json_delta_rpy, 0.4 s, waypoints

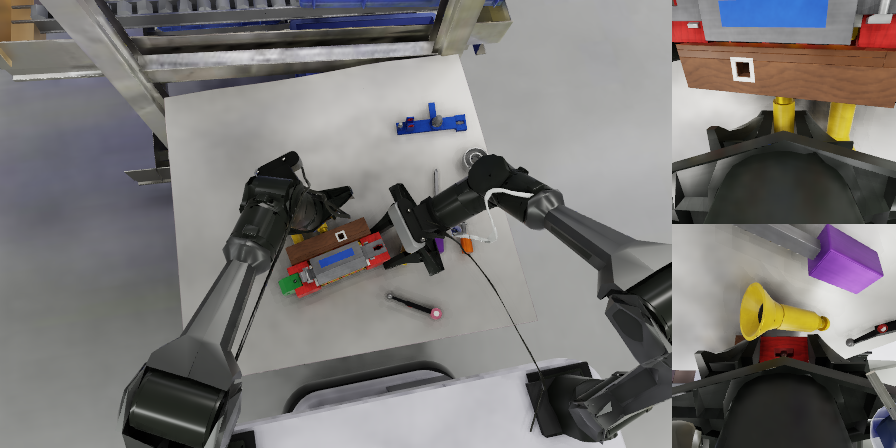R 306 -35 22, -15 70 -70, -98 -20 1, 50. L 379 69 24, 14 -24 -96, -19 94 -27, 18. Camera 161 84 750, 27 -6 -96, -19 -98 1

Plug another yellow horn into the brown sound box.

{"right": {"rotation": {"roll": 0.0, "pitch": -0.1, "yaw": 0.0}, "grip": 0.09}, "left": {"position": {"x": -13.0, "y": -2.5, "z": 0.7}, "rotation": {"roll": 0.1, "pitch": -0.2, "yaw": -0.2}, "grip": 0.00}}
